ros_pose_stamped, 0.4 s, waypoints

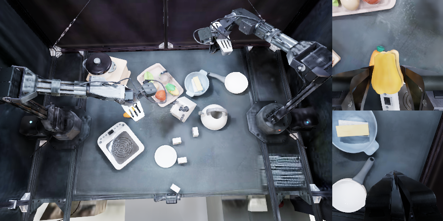R 298 -202 153, -3 27 -96, 97 26 4, 0. L 37 144 119, 10 -10 -99, -86 -52 -3, 40. Camera -275 18 974, 34 -1 -94, -3 -100 0
right_pose: {position: {x: 0.2980, y: -0.2017, z: 0.1525}, orientation: {x: -0.601, y: -0.787, z: -0.099, w: 0.094}}
right_gripper: {position: 0.0000}
left_pose: {position: {x: 0.0367, y: 0.1442, z: 0.1191}, orientation: {x: 0.868, y: -0.492, z: 0.066, w: 0.018}}
left_gripper: {position: 0.0399}

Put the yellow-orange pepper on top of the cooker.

right_pose: {position: {x: 0.2979, y: -0.2016, z: 0.1525}, orientation: {x: -0.601, y: -0.788, z: -0.098, w: 0.094}}
left_pose: {position: {x: -0.0714, y: 0.2018, z: 0.0967}, orientation: {x: 0.865, y: -0.496, z: 0.071, w: 0.024}}
left_gripper: {position: 0.0000}
